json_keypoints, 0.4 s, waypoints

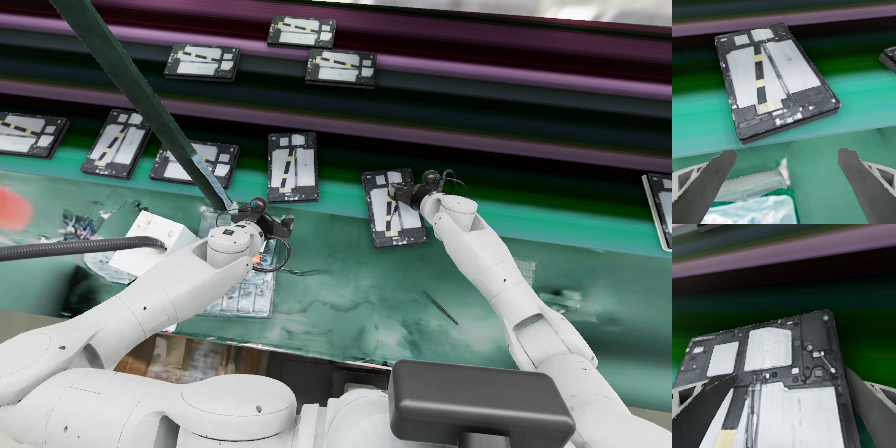R 600 -49 27, 68 36 -64, 20 -93 -31, 82. L 447 299 98, 71 -13 -69, -18 -98 -1, 82. Camera 88 104 900, 39 3 -92, 10 -99 0
{"right": {"points": [519.0, -92.6, 104.3, 589.8, -1.8, 43.1, 610.4, -96.6, 11.4]}, "left": {"points": [361.2, 314.2, 180.3, 437.6, 248.8, 97.4, 456.3, 349.2, 98.2]}}

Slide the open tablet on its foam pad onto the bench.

{"right": {"points": [499.8, -65.6, 104.8, 555.1, 35.6, 43.9, 590.9, -54.7, 12.1]}, "left": {"points": [373.0, 302.5, 163.6, 470.8, 246.7, 97.8, 456.4, 344.7, 72.6]}}
